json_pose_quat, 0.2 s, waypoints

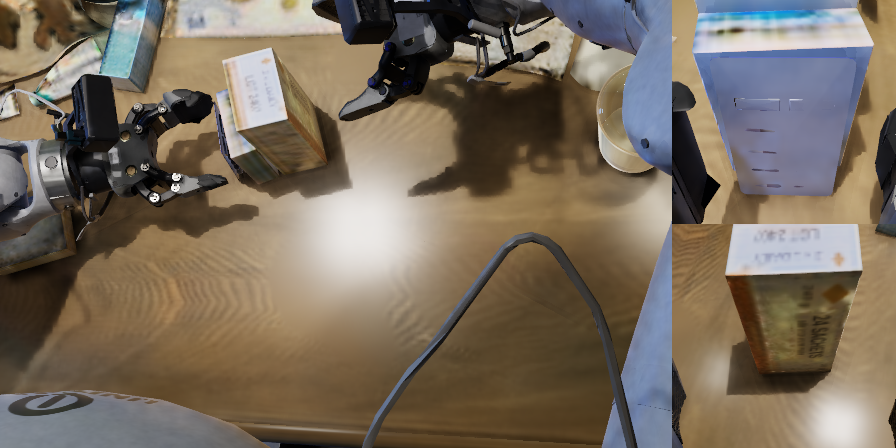R 432 -33 170, -24 91 -34, 97 26 0, 100. L 391 115 77, 25 -95 -17, -97 -25 0, 78. Camera 146 -200 851, 19 22 -96, 4 -98 -21
{"right": {"position": [0.432, -0.033, 0.170], "rotation": [0.455, -0.499, -0.649, -0.349], "gripper": 0.100}, "left": {"position": [0.391, 0.115, 0.077], "rotation": [0.393, 0.605, -0.467, 0.512], "gripper": 0.078}}

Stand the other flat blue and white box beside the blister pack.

{"right": {"position": [0.433, -0.033, 0.171], "rotation": [0.456, -0.498, -0.650, -0.350], "gripper": 0.101}, "left": {"position": [0.388, 0.135, 0.082], "rotation": [0.367, 0.633, -0.483, 0.481], "gripper": 0.088}}
